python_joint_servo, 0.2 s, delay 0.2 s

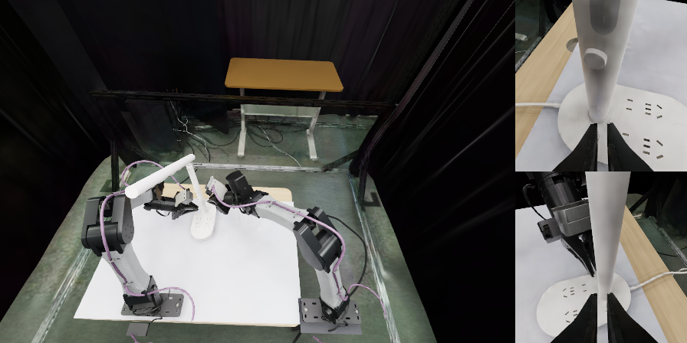R joints 45 118 86 -3 -25 -16, 348 146 162, 21 83 -52, 97 -26 -1, 7. L joints 10 111 64 -39 56 82, 355 229 79, 18 -81 -55, -97 -25 6, 7. Camera -87 -34 904, 62 0 -78, 3 -100 3
right.servo_j([0.790, 2.057, 1.502, -0.050, -0.444, -0.277])
right.gripper.move(0.007)
left.servo_j([0.170, 1.934, 1.113, -0.685, 0.979, 1.424])
left.gripper.move(0.007)

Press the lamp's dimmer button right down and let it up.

right.servo_j([0.790, 2.199, 1.511, 0.026, -0.433, -0.304])
left.servo_j([0.172, 1.926, 1.141, -0.688, 0.967, 1.430])
